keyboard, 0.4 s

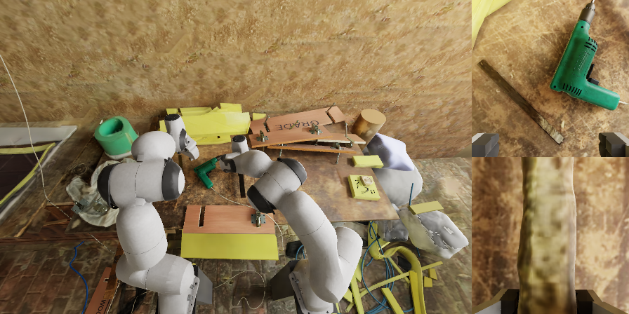R 21 1040 720, 4 100 0, 100 -4 6, 40. L -300 878 703, 0 100 -1, 86 0 -51, 76. Camera 1091, -1 79 62, 100 1 0

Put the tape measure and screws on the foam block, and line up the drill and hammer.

R> f9 x40 L> z2
